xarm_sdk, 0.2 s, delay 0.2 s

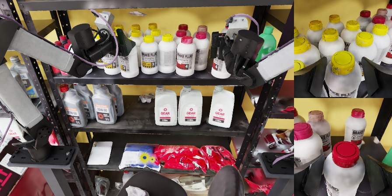R 368 -230 131, 99 -7 14, -8 -99 7, 76. L 368 156 150, 82 -55 15, -56 -83 0, 66. Camera -411 2 450, 80 9 -59, 8 -100 -4
right.set_servo_cartesian([368.1, -229.7, 130.8, 25.7, -81.1, 150.2])
right.set_gripper_position(738)
left.set_servo_cartesian([368.2, 156.3, 150.3, -1.5, -81.1, 147.6])
left.set_gripper_position(643)

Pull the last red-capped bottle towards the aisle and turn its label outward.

right.set_servo_cartesian([363.7, -242.8, 156.8, 0.8, -80.1, 154.5])
right.set_gripper_position(742)
left.set_gripper_position(641)
